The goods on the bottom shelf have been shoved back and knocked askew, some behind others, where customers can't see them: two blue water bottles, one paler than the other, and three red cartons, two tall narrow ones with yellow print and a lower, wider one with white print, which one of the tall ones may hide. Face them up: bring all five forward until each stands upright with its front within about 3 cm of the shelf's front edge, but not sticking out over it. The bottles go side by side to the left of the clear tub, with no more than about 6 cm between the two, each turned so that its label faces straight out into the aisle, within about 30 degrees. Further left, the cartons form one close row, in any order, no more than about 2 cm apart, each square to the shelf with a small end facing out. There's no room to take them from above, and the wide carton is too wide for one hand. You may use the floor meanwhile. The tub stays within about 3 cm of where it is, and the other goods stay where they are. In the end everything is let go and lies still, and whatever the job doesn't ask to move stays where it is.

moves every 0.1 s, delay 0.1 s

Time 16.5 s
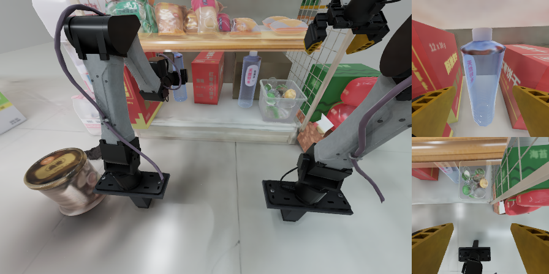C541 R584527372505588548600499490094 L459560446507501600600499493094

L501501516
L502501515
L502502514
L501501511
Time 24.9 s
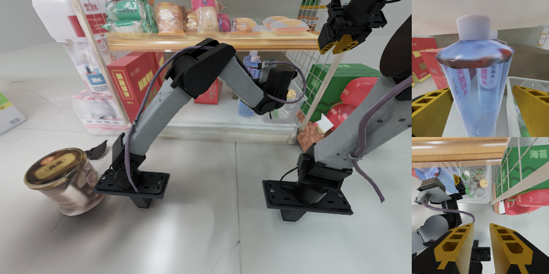C541 R584527372505588548600499490015 L548561415478500598598500522094

R500500500500500500494 L492490482501495499500
L493491478500495500500
L493490475500496500500
L491487474501495499500
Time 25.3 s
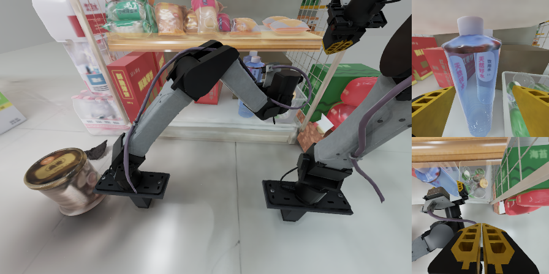C541 R584527372505588548600499490000 L552562407481500598598500519094

L482486480501495499500
L474484485501496499500
R491505502503500500500 L460482493500499499500
R483509503506500499500 L450480498500503498500
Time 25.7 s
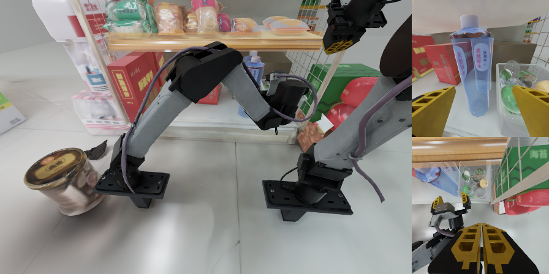C541 R584527372505587548600499491000 L552565398486500599599502514094

R468519506511500499500 L444480504500507497500
R460523508516501499500 L444481509500510496500
R455531512518502500500 L443483522499511497500
R455535516519503500500 L441485532499512497500
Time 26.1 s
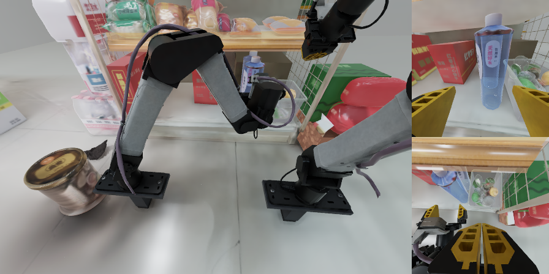C541 R571533377502578563600499498000 L538566395498503600600503502094

R456540519518504500500 L440487539498513497500
R458541519518505500500 L440488540498515498500
R461541519518506500500 L441489541499517497500
R463540519519506499500 L443490540499518497500
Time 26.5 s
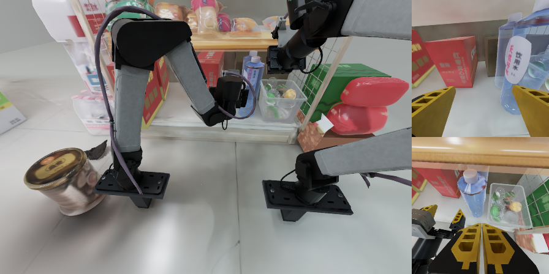C541 R549546388496556583600501505000 L516567408514508599599502486094

R469537517517506498500 L445493539500519499500
R474538516513505497500 L447493537501520499500
R479535517510504497500 L448492535501520500500
R480532518510503497500 L448492533502521501500
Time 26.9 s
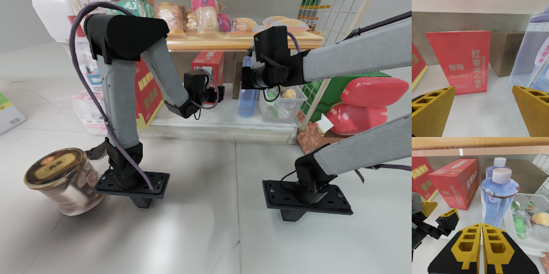C541 R535555396494535593600502505000 L497571422529513595596498471094

R480530521508501496500 L449493531502521502500
R480531522507500495500 L450496531503521502500
R481528526506498495500 L458496529503520503500
R481527528505497495500 L463494525503518503500
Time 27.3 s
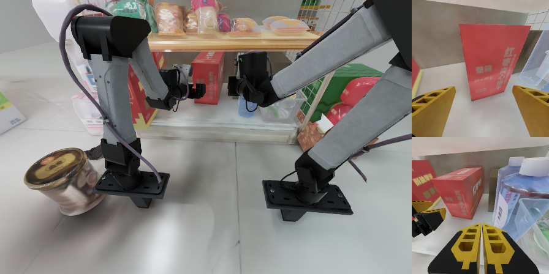C541 R528561404493523597600503506000 L482573432544515589590496456094

R481523534505496496500 L474490516505513503500
R479513541507494498500 L480487511506509502500
R480505547507493499500 L485488506505504502500
R483503549505492499500 L485487507505500503500
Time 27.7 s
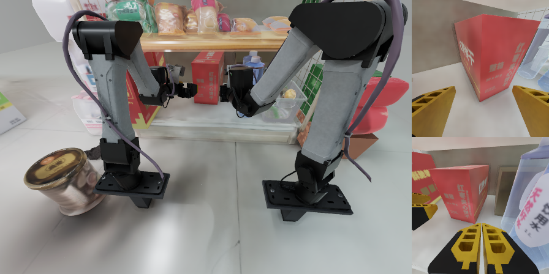C541 R521570414490518598599500511000 L477575436558515580582495442094

R487501543504493500500 L484487507505497503500
R489498535504493501500 L482487509505495503500
R492496521503495501500 L481487510505494503500
R495495512503497500500 L480487510505494502500
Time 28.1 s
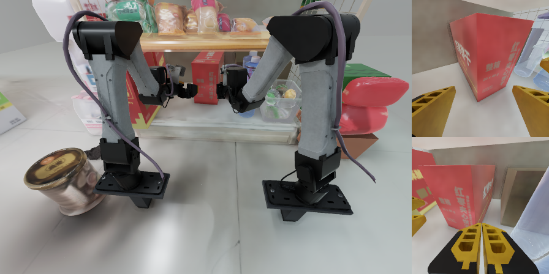C541 R518573426484515598599499516000 L478575436560515578580495440094

R497495507 L483487508505495502500
R499496507 L489489506504496501500
R500496507 L494490503503497501500
R500495507 L497490502502498501500
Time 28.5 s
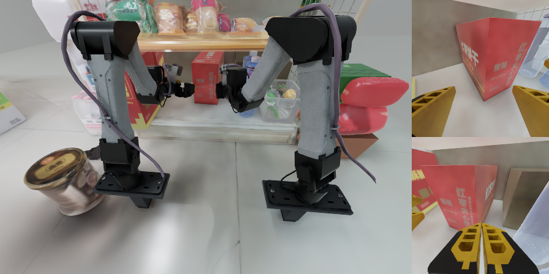C541 R517572428482514597598499518000 L474574437558515580581497442094

R501496505 L498491501
R501498503 L499494501
hold
hold
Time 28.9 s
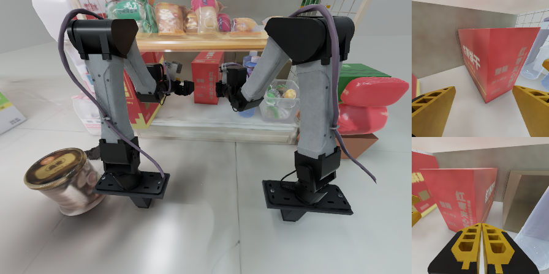C541 R517571429482513598598499518000 L473571438557513581582499443094

hold
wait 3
L500500500500500499460
L500500500500500499460
L500500500500500499460
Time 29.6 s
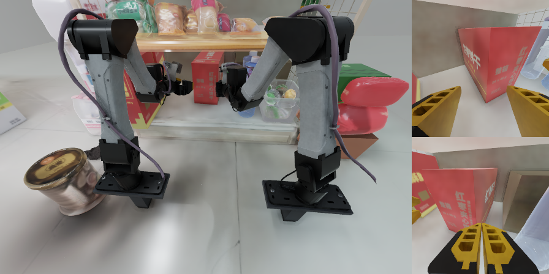C541 R517571429482513598598499518000 L473572438556514581582499443065

L500500500500500500460
L500500500500500500460
L500500500500500500476
L500500500500500500494
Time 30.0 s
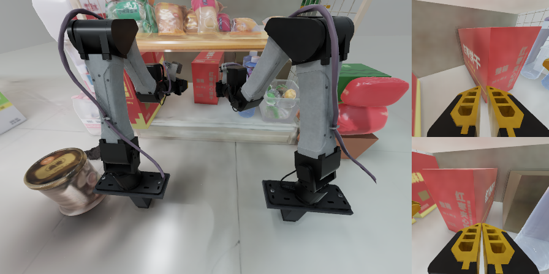C541 R517571429482513598598499518000 L473572438556514581582499443004

hold
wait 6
R501501508 L502500508
R503503517 L504500516
R505505527 L507502527
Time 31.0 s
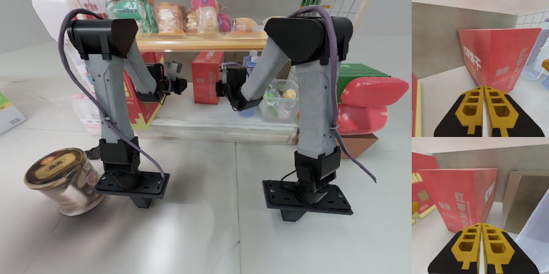C541 R517571432483512598598499517000 L474568440556511582582501443000

R506507533 L510511533
R504509535 L512518534496500500500
R503508533498498499500 L512518531496500500500
R500506521498497499500 L512517520496501500500
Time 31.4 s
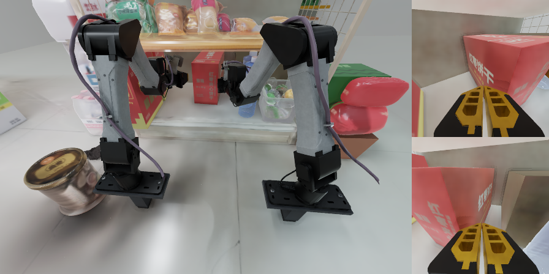C541 R520573444484512598599499516000 L474567452555510583583501445000

R499504517499497500500 L513517516496501500500
R498504517 L513517515495501500500
R499505517 L513518516495501500500
R500506510498499499500 L511518510495502499500
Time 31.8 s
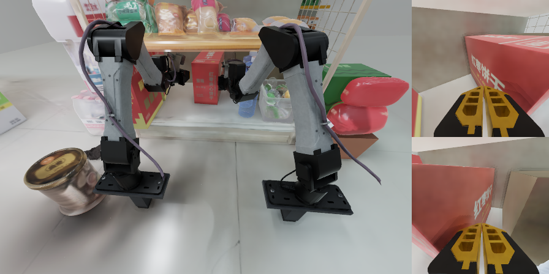C541 R520573450483511598598500517000 L475567458555510583583502445000

R497505508498498499500 L513519506496503499500
R494504508498497499500 L516520503495504500500
R493505508498497499500 L517520502495505500500
R492505505498497499500 L519518500495506500500
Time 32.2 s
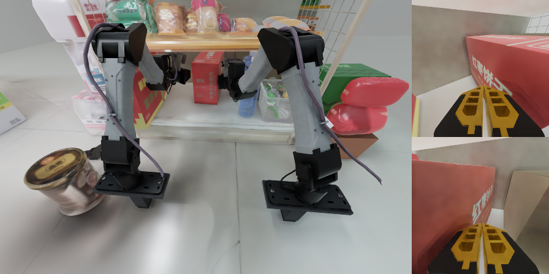C541 R519573453481511598598500519000 L476567461555510583583501445000

R491505503498496499500 L519518498496506500500
R488505501498495499500 L520519496496507500500
R486505500498495499500 L520520496495507500500
R487505500498495499500 L517519496496506500500
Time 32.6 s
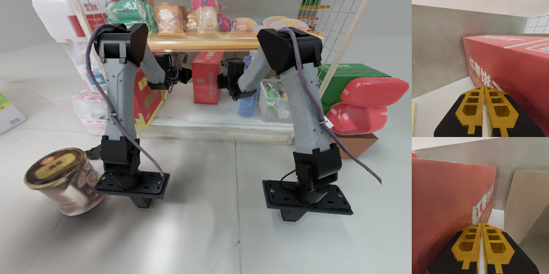C541 R519573455481512598598500519000 L478567461557510582582501443000

R489505499499495499500 L515519496496505500500
R490505499499495499500 L513519496496504500500
R490505499499495499500 L513519497496504500500
R490505499498496499500 L512519497496504500500
